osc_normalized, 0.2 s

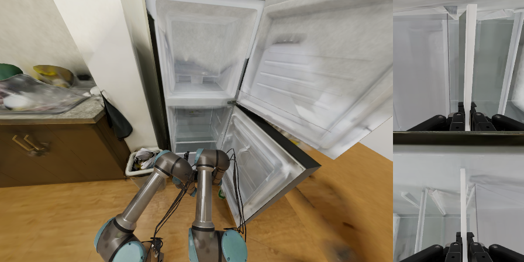R 709 -252 404, 94 -35 -3, -3 0 -100, 9. L 706 -44 404, 94 -35 -3, 4 0 100, 9. Camera -28 -13 1305, 76 -11 -64, -10 -99 5

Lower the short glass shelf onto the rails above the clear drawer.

[-0.018, 0.001, -0.008, 0.004, 0.030, 0.000, 0.40, -0.016, -0.002, -0.003, -0.003, 0.028, 0.000, 0.40]
